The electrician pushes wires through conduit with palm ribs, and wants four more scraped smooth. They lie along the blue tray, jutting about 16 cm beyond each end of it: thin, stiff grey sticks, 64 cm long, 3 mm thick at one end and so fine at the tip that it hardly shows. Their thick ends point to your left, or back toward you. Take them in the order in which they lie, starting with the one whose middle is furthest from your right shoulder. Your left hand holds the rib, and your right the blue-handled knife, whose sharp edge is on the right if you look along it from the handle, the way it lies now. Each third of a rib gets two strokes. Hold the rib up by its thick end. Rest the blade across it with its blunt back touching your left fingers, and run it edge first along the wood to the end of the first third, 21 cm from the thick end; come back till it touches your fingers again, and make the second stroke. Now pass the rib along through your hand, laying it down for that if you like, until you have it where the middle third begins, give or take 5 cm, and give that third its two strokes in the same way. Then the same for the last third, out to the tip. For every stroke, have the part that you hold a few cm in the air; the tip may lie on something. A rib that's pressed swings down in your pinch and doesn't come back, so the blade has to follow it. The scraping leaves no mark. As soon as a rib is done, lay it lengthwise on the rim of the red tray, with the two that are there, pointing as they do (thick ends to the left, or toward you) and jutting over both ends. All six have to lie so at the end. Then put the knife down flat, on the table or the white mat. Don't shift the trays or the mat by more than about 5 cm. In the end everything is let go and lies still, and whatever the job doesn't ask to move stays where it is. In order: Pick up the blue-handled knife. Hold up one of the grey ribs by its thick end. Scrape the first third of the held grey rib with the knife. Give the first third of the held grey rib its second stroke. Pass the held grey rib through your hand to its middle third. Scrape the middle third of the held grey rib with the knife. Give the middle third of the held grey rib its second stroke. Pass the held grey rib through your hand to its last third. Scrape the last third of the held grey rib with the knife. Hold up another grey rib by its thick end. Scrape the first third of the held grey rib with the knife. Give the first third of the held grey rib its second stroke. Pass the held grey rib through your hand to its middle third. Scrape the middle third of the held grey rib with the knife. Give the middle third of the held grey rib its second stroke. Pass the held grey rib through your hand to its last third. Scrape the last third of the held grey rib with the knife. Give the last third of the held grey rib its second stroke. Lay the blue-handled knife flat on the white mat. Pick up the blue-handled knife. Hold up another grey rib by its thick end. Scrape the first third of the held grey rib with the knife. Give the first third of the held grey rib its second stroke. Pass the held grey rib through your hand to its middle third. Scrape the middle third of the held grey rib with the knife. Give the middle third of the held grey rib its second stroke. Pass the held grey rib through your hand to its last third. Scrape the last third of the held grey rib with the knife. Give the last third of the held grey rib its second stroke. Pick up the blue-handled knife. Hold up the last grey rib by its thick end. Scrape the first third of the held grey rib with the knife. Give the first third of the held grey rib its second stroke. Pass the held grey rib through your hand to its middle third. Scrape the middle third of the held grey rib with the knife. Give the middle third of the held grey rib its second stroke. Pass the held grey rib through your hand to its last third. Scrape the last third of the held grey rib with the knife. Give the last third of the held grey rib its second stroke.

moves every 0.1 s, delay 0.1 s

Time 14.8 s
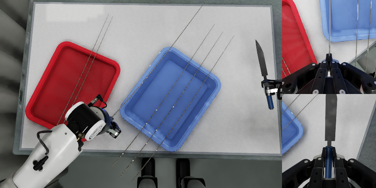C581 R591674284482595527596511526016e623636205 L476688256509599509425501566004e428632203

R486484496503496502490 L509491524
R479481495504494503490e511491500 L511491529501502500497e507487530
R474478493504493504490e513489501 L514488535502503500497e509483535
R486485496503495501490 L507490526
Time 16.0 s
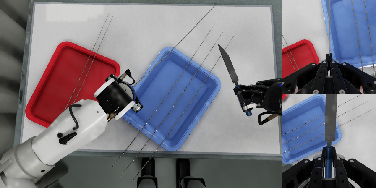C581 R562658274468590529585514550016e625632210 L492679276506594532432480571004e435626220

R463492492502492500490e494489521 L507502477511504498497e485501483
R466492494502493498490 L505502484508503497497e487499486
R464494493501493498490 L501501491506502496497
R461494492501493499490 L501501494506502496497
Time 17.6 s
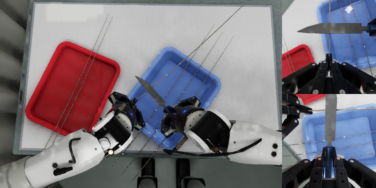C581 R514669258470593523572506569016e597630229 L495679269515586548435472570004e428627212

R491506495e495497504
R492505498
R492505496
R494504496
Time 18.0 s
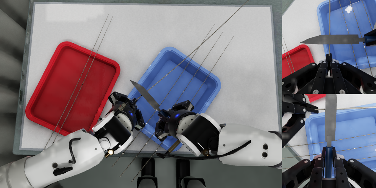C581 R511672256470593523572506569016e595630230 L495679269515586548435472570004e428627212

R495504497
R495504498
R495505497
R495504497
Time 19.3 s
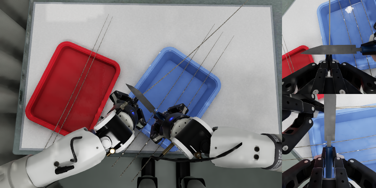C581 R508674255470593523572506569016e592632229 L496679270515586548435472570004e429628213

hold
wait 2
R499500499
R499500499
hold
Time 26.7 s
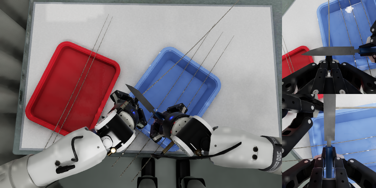C581 R507676255468592522572508569015e592634226 L496679270515586548435472570004e430628213

hold
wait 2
R504501503497499502490
R509501508495498504490
R518502517495498505490
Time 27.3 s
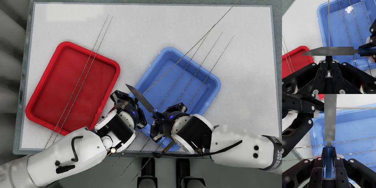C581 R508676255465592517569513571016e594634226 L496679270515586548435472570004e430628213

R525504524496499505490
R529506528496501503490
R529507529496501503490
R521505523
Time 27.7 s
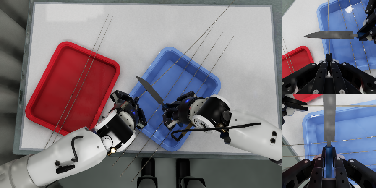C581 R516678263459590511566522572016e600633225 L496679270515586548435472570004e430628213

R522505523499501502490
R524507525498499503490
R524506524
R522506524499501501490
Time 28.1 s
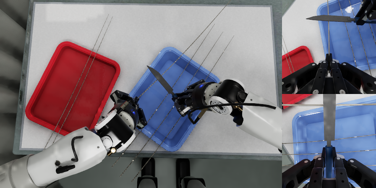C581 R525681272455589507565526572016e604630226 L496679270515586548435472570004e430628213

R523507526498500502490
R522506524
R521506523499501502490
R522508525
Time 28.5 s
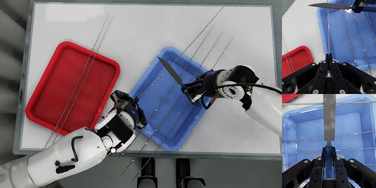C581 R532684279453588504563530572016e605628228 L496679270515586548435472570004e430628213

R520507524499501501490
R514504518
R507488510
R502473503
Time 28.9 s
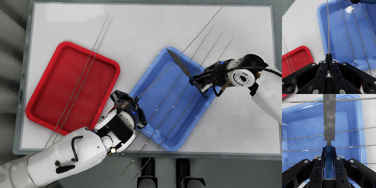C581 R539686286452588502562532571016e604626230 L496679270515586548435472570004e429628212

R499465498501501498490 L496503492500500497500
R499465493501501496490e511497498 L491506485501499495500
R497465491502501496490e508498498 L486510481500498496500
R494470487502501495490 L484513476500498494500
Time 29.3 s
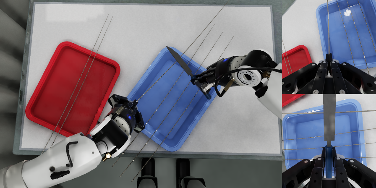C581 R537674283455589503564529571016e607624231 L495680267519585550433474570004e426627208

R493473482502501493490 L482515471500498492500
R492473480502501492490 L478518467500497493500
R496484489502500495490 L485512479499498497500
R494487489502501494490 L486513479499498497500
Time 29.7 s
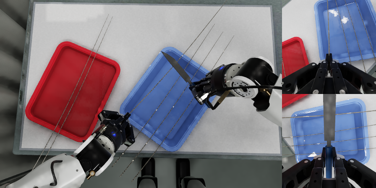C581 R533664276464593505567522571016e608622231 L490684257527581552429481567004e418625196

R492486481502502491490e498485511 L485515476501497493500
R487481476502500491490e495479516 L480521467499497493500
R494487487502500494490 L485515478498498497500
R494491491502501496490 L486516480498498498500
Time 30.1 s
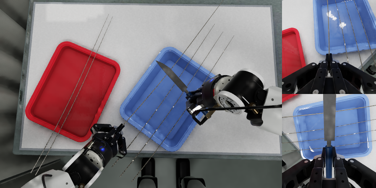C581 R529659268475597507570513570016e606617236 L484690248532579553425487565004e413621186

R494492487501502494490 L486519477500497495500
R492491486501501494490e493478514 L483523473499497495500
R495494494501500497490e499476513 L484526474498498497500
R501495502 L485529476497498498500
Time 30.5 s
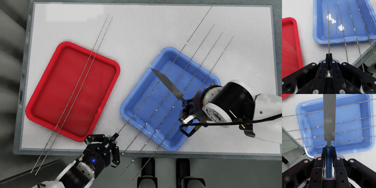C581 R526657262482598507572508569016e604613239 L480697240536575555422492562004e411619180

R503498503 L489528481496498499500
R502499502 L493525486497499500500
R502499502e504485505 L498518492498499500500
R502499502e504483506 L499513495498500501500
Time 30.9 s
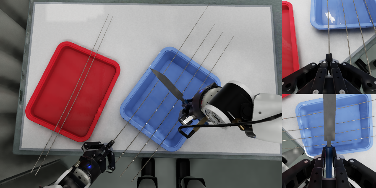C581 R526658262482598507572509569016e604610240 L477706235536576554421495561004e411620178

R503497504 L500507498498500501514
L500503499499500501511
L500501499500500500507
L499501498
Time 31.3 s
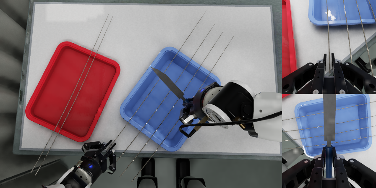C581 R527657263483598508572507569016e604607241 L477707235535577553421495561014e412621178

L499501498
L499502498
L502491503498500501500
L506480508497500502500
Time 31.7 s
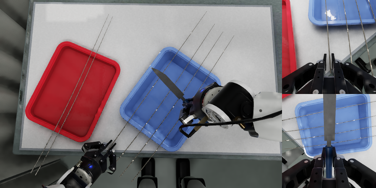C581 R527657263483598508572507569016e605606241 L477707235535578552421495561014e412621178

L514477521496499504509
L518482528494499506509
Re501490503 L523483530495499504506
Re501489503 L523487532494499504500e521523525
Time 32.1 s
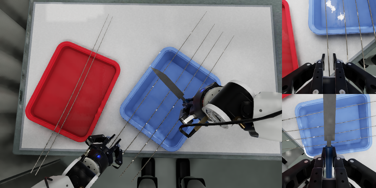C581 R527657262482598507572508569016e605606241 L482701242527586544421495560022e416625186

R501499502 L524491532493499505500e526525530
L524493532494498505500
L524495532494499505500
L525497532493499505500
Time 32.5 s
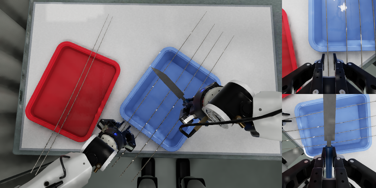C581 R527657263483598508572507569016e605604242 L489699251519592534420494559022e424632196

L525496531494499505500
L523498529494499504500
Re501493502 L521499526494499504500
Re501492502 L518499522495500504500
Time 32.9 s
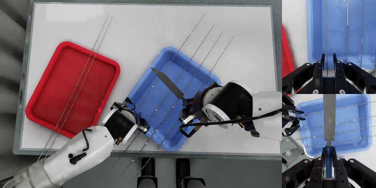C581 R527657263482598508572508569016e605603242 L497699261511596524419494558022e437636210

R501500501 L516499518496500503500
R500500500 L510500512497500502500
L508501510
L507502508498500501500
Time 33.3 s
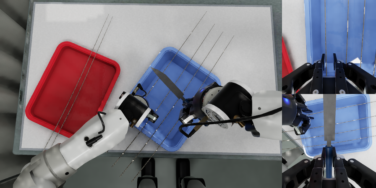C581 R527657263483598508572507569016e605602243 L502700267507598519419494559022e445636218

L507501507498499501500
L506501507498500501500
L505501506
L505501506499500501500
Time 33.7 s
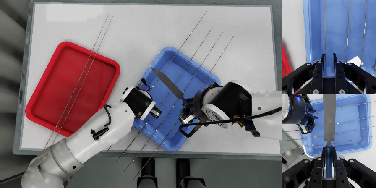C581 R527657263483598508572507569016e605602243 L504701269505599516419494558022e449635221

L505501505498500501500e507494511
L505501504e505493511
L502499505
L501499502
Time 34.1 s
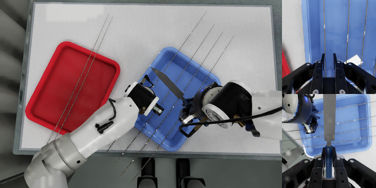C581 R527657263483598508572507569016e605602243 L505701270504599514419495559022e451634224

hold
hold
R501500500 L496507505
L492515508
R500500500499500499490 L493518505500499501496
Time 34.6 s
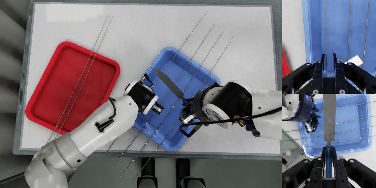C581 R527657263483598508572507569016e605601243 L504703272504599515419495559022e452634224

R500500499498499498490 L498517501
L500510499499500500478
L500503499499500500480
L500486498501501500491
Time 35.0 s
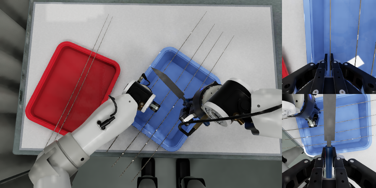C581 R527657263484599507572507569016e604601243 L503708273503599514419494558006e453634224

L499472497502502499500
Re498494502 L496465496505503497500
Re498494502 L494465493507505496500
L493467490508506496498
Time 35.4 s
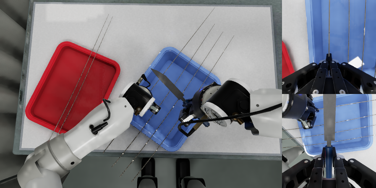C581 R527657263484599506572507569016e604600243 L503695271509598520422494562002e445632222

L491469486509507495499
L491470483511508493499
L492481487508506495499
R491508492 L492488489506505496498
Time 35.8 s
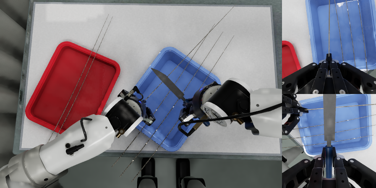C581 R527657263484599506572507569016e603601244 L501684266519593531428492569002e434629216

R483515485 L494487489507506495498
R478520478 L494492492504503498499
R480520480 L496498497
R483517482
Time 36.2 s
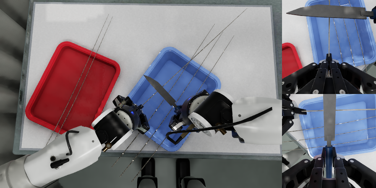C581 R521663258484599507573507569016e599604244 L500681263525590535431491572002e429627212

R486514486
R491509491
R493508493
R494508494
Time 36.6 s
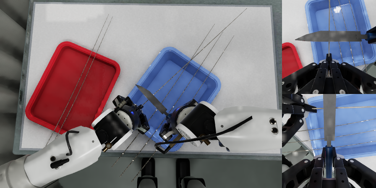C581 R516668253484599506572507569016e593608243 L500680263525590535431491572002e429627212

R494508494
R495506495
R496505496
R496505496e496511496
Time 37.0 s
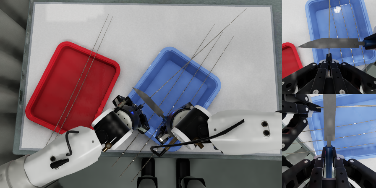C581 R514670251484599506572507569016e591610243 L500680263525590535431491572002e429627212

R496506496e496512495
R495506494
R497503497
R499501499
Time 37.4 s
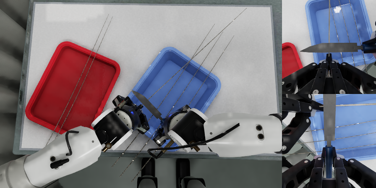C581 R512672250484599506572507569016e590613242 L500680263524590535431491572002e429627212

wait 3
R500500499499500499490
R500500499498500498490
hold
hold
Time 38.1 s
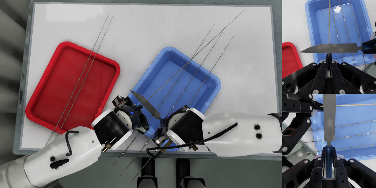C581 R512672250485599505572507569016e590613242 L500681263524591535431491572002e429627212

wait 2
L502499502500500500509
L504498504
L505497505
L504498503
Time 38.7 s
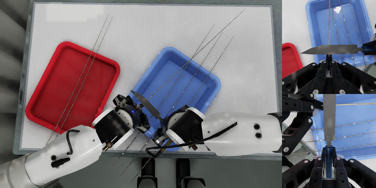C581 R512672250486599505572507569016e589613242 L501680264524590535431490572003e429627213

L502499501
hold
hold
R499500499
R499501499
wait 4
R499500499
hold
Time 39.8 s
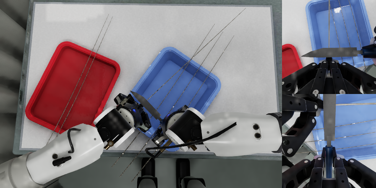C581 R512672249486599504572507569016e589613242 L501680264524591535431491572003e430627214

hold
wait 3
R504499504
R509498509
R519496518
